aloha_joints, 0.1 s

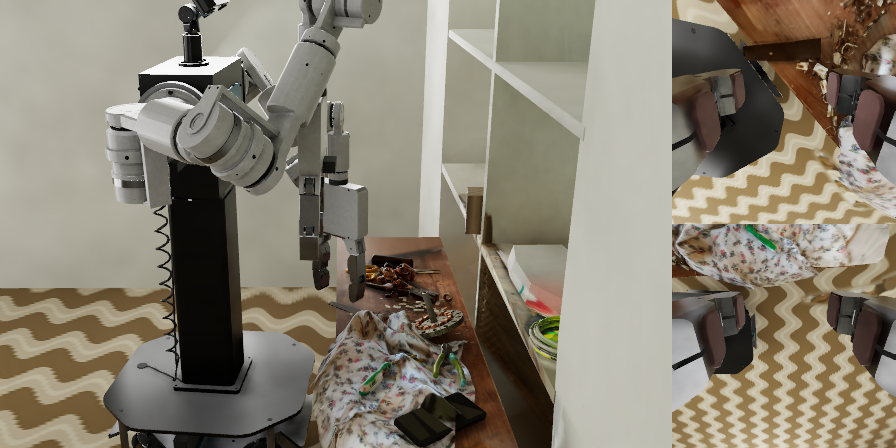R joints 2 45 49 -99 104 139 58, 331 -428 355, -2 -1 -100, 1 -100 1, 101. L joints -130 -116 164 -91 -37 120 -150, 342 -15 65, 0 -1 -100, 81 -59 1, 101. Camera 514 -1776 889, -10 93 -34, 99 10 0
[-2.265, -2.018, 2.857, -1.588, -0.646, 2.095, -2.616, 0.99, 0.027, 0.779, 0.851, -1.736, 1.808, 2.433, 1.020, 1.00]

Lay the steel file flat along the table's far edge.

[-2.257, -2.010, 2.863, -1.587, -0.639, 2.082, -2.616, 0.58, 0.027, 0.779, 0.851, -1.736, 1.808, 2.433, 1.020, 1.00]
